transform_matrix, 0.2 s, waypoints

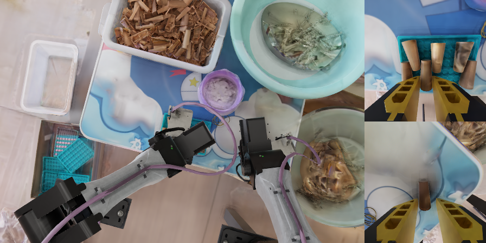R 238 -163 21, 12 -15 -98, -78 -63 0, 33. L 218 53 26, 19 2 -98, 7 -100 -1, 21. Camera 196 27 963, 9 2 -100, 26 -96 0
right matrix: 0.621 -0.775 0.115 0.238 -0.761 -0.632 -0.148 -0.163 0.187 0.004 -0.982 0.021; gripper: 0.033
left matrix: 0.979 0.068 0.193 0.218 0.066 -0.998 0.019 0.053 0.194 -0.005 -0.981 0.026; gripper: 0.021

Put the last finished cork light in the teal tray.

right matrix: 0.632 -0.765 0.121 0.242 -0.752 -0.644 -0.144 -0.163 0.188 0.000 -0.982 0.017
left matrix: 0.978 0.080 0.191 0.218 0.077 -0.997 0.025 0.053 0.193 -0.010 -0.981 0.024; gripper: 0.033
